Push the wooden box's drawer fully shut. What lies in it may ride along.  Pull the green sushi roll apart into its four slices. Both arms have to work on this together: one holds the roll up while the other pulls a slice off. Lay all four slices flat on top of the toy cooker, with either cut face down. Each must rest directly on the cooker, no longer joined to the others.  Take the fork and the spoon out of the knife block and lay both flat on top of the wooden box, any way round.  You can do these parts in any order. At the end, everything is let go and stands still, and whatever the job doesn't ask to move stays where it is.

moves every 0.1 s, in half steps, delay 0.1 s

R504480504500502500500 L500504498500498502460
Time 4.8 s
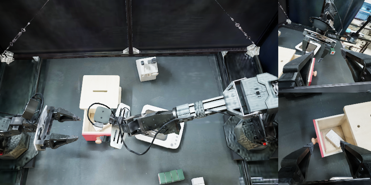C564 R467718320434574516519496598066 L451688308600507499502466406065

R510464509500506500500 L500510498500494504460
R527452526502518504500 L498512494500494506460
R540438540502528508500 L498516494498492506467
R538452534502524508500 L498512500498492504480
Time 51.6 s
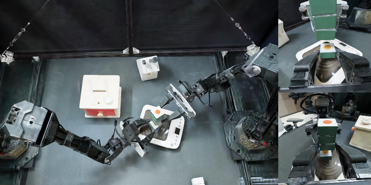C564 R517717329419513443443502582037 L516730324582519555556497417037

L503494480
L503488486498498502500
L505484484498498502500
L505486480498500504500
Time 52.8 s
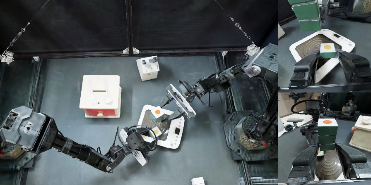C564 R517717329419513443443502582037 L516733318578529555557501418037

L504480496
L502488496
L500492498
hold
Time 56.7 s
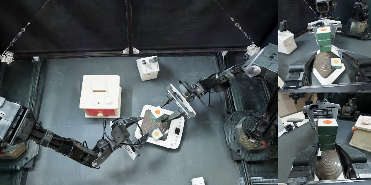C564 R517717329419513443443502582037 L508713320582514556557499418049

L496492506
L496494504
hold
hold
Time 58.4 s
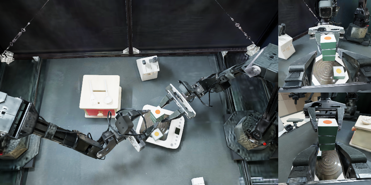C564 R517717329419513443443502582037 L514710326583512554555494417049

L514510503
L508510498498500502495
L508512496498500502495
L508510498
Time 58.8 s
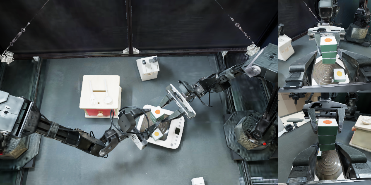C564 R517717329419513443443502582037 L515710327583512554555494417047

L508508498
L504508496
L502504498
R500500500500500500506 L502504500500500500460
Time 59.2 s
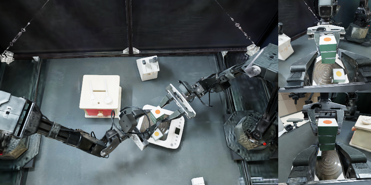C564 R517717329419513443443502582037 L516711327583513554555493417045

L500500500500500500460
L500502500500500500464
L500500500500500500464
L500502498500500500464
R500510498
R500520498
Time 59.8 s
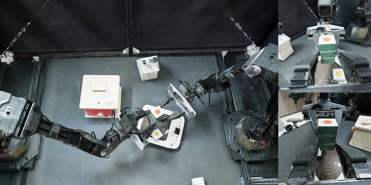C564 R517717329419513443443502582037 L516711327583513554555493417037

R498526502
R500532502 L500496500
R501538512502500494500 L500492500
R503542522505500488500 L500492500
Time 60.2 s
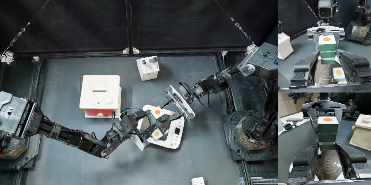C564 R517720329419513443442502582037 L516712327583513554555494417037

R500536534507500488500 L500494498
R500532538507502488500 L500494498
R500526538507502490500 L500494500
R500522532504502492500 L500494500
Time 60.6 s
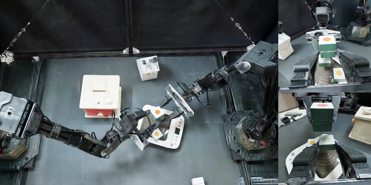C564 R518725333420520443442502581037 L516712327583513554555494417037

R501520526502502492500 L500494500
R499518522502502492500 L500496500
R499516520502502494500 L500494498
R499516522502502494500
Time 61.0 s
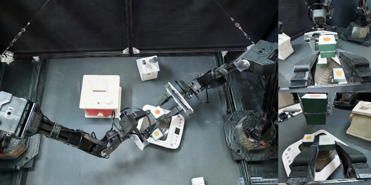C564 R518728336421524443442502581037 L516711327583513554555494417037

R501516522502502494500
R501512520
R499508514
R497506510
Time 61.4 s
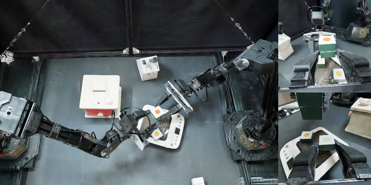C564 R518730339422526444442502581037 L516711327583513554555493417037

R498506508
R498504508
R498504508
R500504506
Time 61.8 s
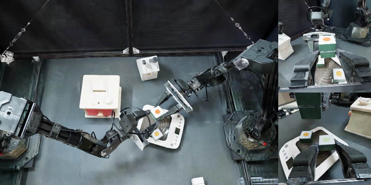C564 R518730339422527444442502581037 L516711327583513554555493417037

R500502504
hold
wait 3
R500508502
R498516504
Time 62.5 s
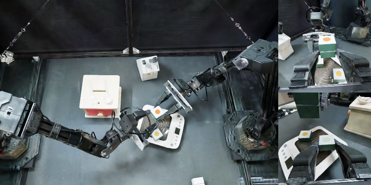C564 R518730340422527444443502582037 L516711327583513554555493417037

R498520506
R496522508
R498514506
R498504504
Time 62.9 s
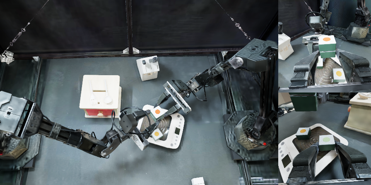C564 R518734340422527444443504582037 L516711327583513554555493417037

hold
hold
R500500502502500502514
R500498502502500502513
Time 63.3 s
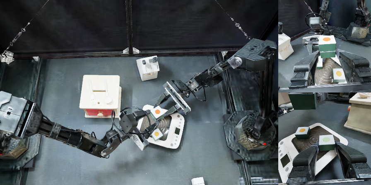C564 R517734340422527444443503582039 L516711327583513554555493417037

R500500500502500500509
hold
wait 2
R514492509
R527486520
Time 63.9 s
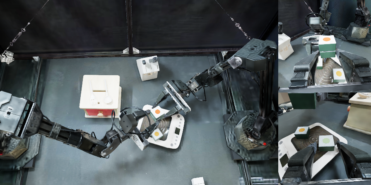C564 R518734341422527444443503582049 L516711327583513554555493417037

R533464514498500502505
R530444504496500506505
R525418481491498510500
R520404467489498509500
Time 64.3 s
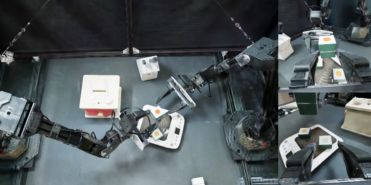C564 R522728344421525445443501582053 L516711327583513554555493417037

R518398465489498511500
R516402465491500512500
R512422469491500510500
R509440476492500506500
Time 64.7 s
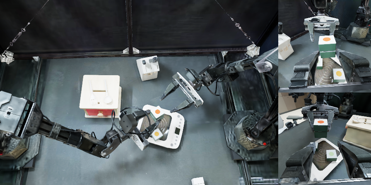C564 R524711339419517443443501582053 L516711327583513554555493417037

R507468482494498502500
R505488490
R502498492
R502500492
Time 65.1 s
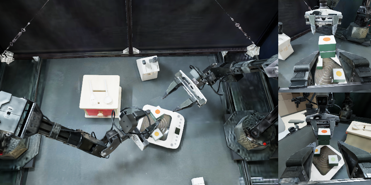C564 R525705337419514443443501582053 L516711327583513554555493417037

R502500492
R502502492
R500500494
hold
R500500496
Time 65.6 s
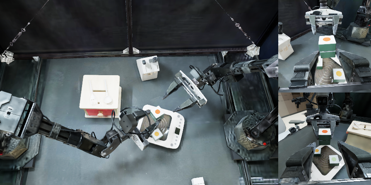C564 R525705337419514443443502582053 L516711327583513554555493417037

hold
hold
hold
hold
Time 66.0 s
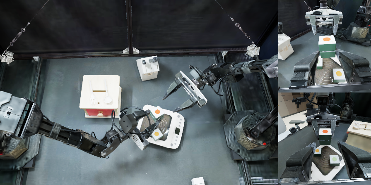C564 R525705337419514443442502582053 L516711327583513554555493417037

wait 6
R487502489496502500500
R475502479490504497500
R468502472490502497500
R467506474490502497500
R471506480494502498500
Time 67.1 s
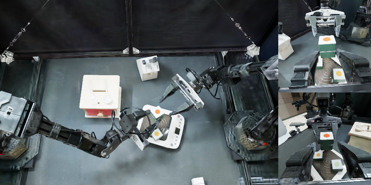C564 R521704333419511443443505582053 L516711327583513554555493417037

R473506482
R482504491
R490504499
R494504504498502498492
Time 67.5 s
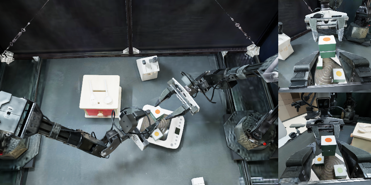C564 R518705329419511443443507582053 L516711327583513554555493417037

R496504504498502498492
R498504504498500498494
R498504504
R498502504
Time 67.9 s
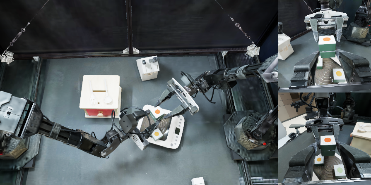C564 R517705330418511443444508583046 L516711327583513554555493417037

R498500504
R498500502500500500460 L500500502500500500506
R498498502502500502460
R500500502500500500464
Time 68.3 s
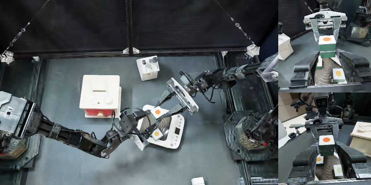C564 R517705330418511443444508582037 L516711327583513554555493417037

R500500502502500500464
R500500500500500500464
L500512500
L502520498
L502530498
L500540498
L488556503499500510500
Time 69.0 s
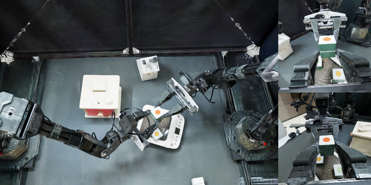C564 R517706330419512443444508582036 L516712327583511554555492417037

R500496500 L476570505497500518500
L459580510497498524500
L449584513497496526500
R510522499504500498490 L453574513497496522500
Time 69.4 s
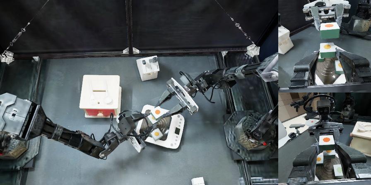C564 R517706330418511443444508582036 L512720327582518554555495417037

R520544501508500494490 L461564514497498520500
R530566500510498493490 L475544511499498514500
R536576502511498489490 L483534509499498510500
R530562502509500490490 L490526505500498506500
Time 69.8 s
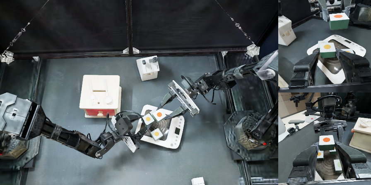C564 R520712330419516443443505582036 L508726328580525554556498417037

R528554500506500492490 L490524503
R526552497506500492490 L492522504
R524548499504500492490 L492522506
R522542497504498492490 L494518504
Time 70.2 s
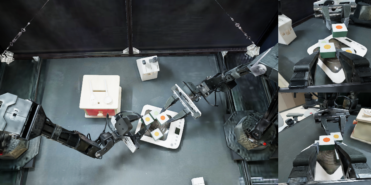C564 R523721330420521444443503582036 L507728328580526554557499418037

R520534497502498494490 L496510504
R518528497502500494490 L498504502
R516524499
R514524497502500496490
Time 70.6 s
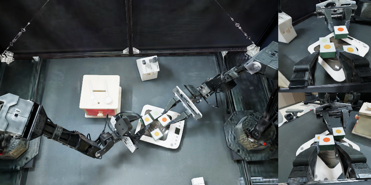C564 R525725330421524444443502582036 L506729329579527555557500418037

R514524497
R514522497502500496490
R514518497
R512514497
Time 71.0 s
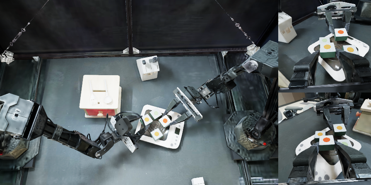C564 R526728330421526444443501582036 L506729329579527555557500418037

R510510497
R510508497
R510506495
R508506498
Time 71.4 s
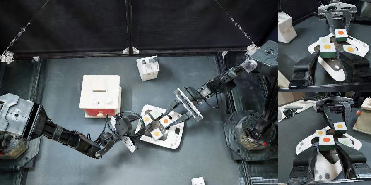C564 R527729330421526445443501582036 L506729329579527555557500418037

R504504498
hold
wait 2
R500508498 L500510500
R500514498 L502518498
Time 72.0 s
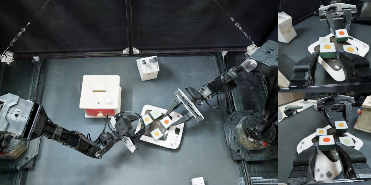C564 R528730330421527444443502582036 L506730329579527555557500418037

R500518498 L502522498
R500518498 L504520498
R498512500 L506510498
R498506500 L506500498
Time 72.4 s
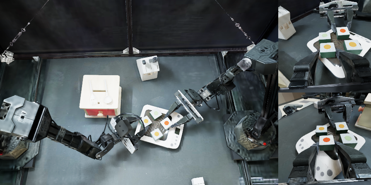C564 R528733330421527444443502582036 L506734329579528555557500418037

L506498498
L506498498
R498498500500500500514 L504498498498500498514
R498498500500500500514 L504498498500500498513
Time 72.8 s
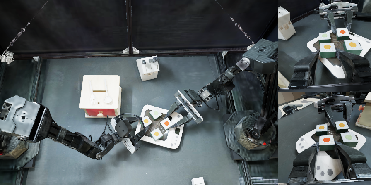C564 R528734330421527445443502582037 L506734329579528555557500418039

R498498500500500500512 L504498498500500500509
L504496498
L504494498
hold
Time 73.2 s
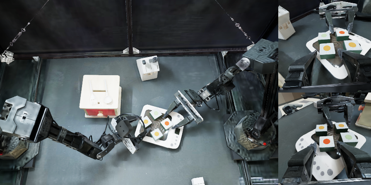C564 R528734330421527445443502582049 L507734329579528555557500418049

hold
R512492509 L488492491
R523488515 L477486483
R533478524 L467474476
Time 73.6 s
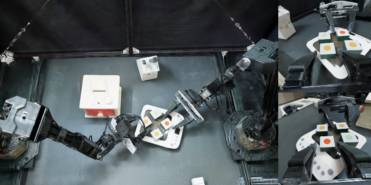C564 R529733330422527444442502582049 L506734329578528555558500418049

R534470528 L464464472
R539450526 L459444474
R543434526 L456430471
R541428526500500502517 L456422471500500498516
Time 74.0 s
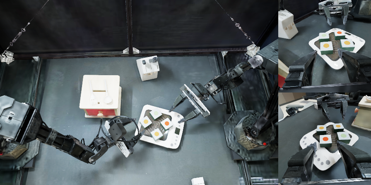C564 R535726335421527444443502582049 L500728324579528555557500418049

R541432524500500500517 L457426476498500498516
R533446520500500500510 L463446480498500500509
R523458517 L471460486
R511478513 L480482493
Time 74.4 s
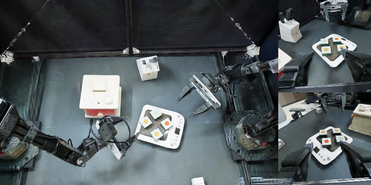C564 R541716338422527444443503582065 L495716320579527555557499418064

R503488512 L488492495
R500496508 L492500498
R500498508 L494502500
R497498510 L496502498
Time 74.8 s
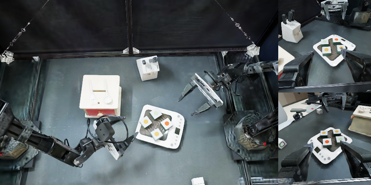C564 R542714338422527444442503582065 L493714319579527555558499418064

R499498510 L494502498
R500498508 L496500498
R498498504
hold
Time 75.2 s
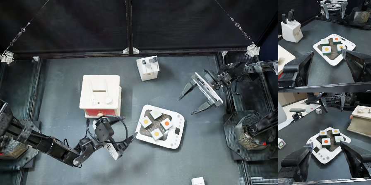C564 R542714339421527444443502582065 L493714319579527555557499418064

hold
hold
hold
hold
